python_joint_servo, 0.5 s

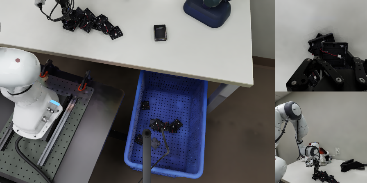R joints 11 11 -3 -145 -2 156 71, 458 71 40, 0 0 -100, 89 47 0, 58. Camera -152 -481 831, 37 12 -92, 30 -95 0
arm.servo_j([0.200, 0.192, -0.050, -2.526, -0.026, 2.723, 1.245])
arm.gripper.move(0.058)

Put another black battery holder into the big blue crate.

arm.servo_j([0.202, 0.076, -0.051, -2.530, -0.032, 2.610, 1.248])
arm.gripper.move(0.018)
